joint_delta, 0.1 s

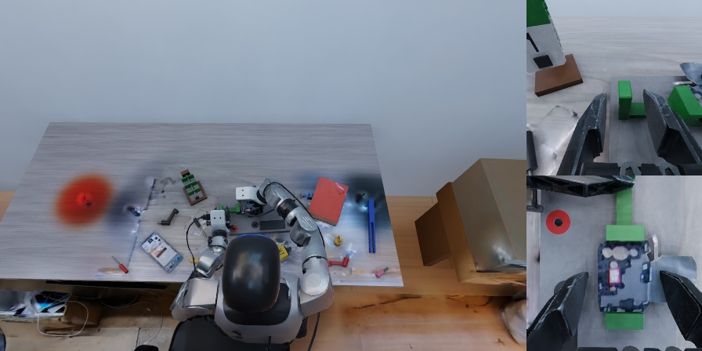R joints -77 -8 52 51 7 25 66, 338 52 45, -4 50 -87, 100 7 0, 66. L joints -1 29 -21 -21 -29 18 34, 327 154 48, 96 7 -27, 6 -100 -2, 32. Camera -99 -28 1049, 50 3 -87, 2 -100 -2

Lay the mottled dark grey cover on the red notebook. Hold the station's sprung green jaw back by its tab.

R507496504484498509495501 L497500508501491500497499
